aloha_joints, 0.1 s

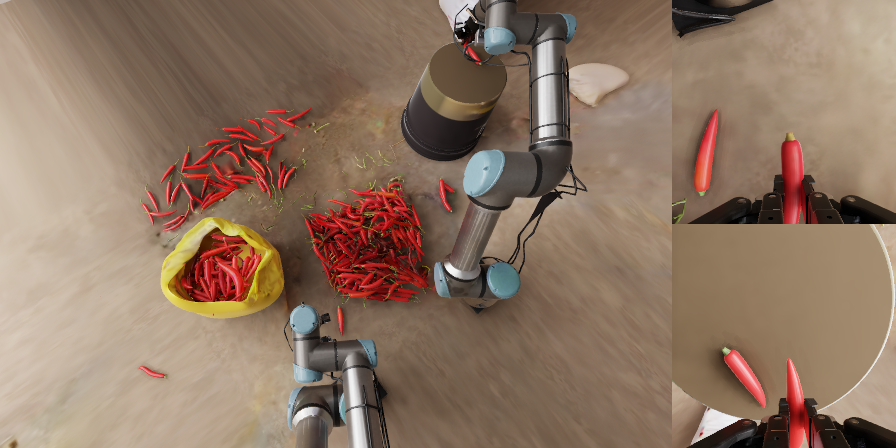R joints 50 -59 47 -97 -91 3, 681 -706 413, 25 -23 -94, 68 73 0, 15. L joints 57 -117 147 -119 -90 -12, 277 277 93, -1 1 -100, 36 93 1, 17. Camera 200 232 1328, 24 -19 -95, -61 -79 0
[0.993, -2.036, 2.558, -2.076, -1.571, -0.215, 0.19, 0.874, -1.035, 0.815, -1.697, -1.589, 0.047, 0.17]

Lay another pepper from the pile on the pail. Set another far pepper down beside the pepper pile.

[0.771, -2.106, 2.632, -2.080, -1.573, -0.305, 0.19, 0.874, -1.035, 0.815, -1.697, -1.589, 0.047, 0.18]
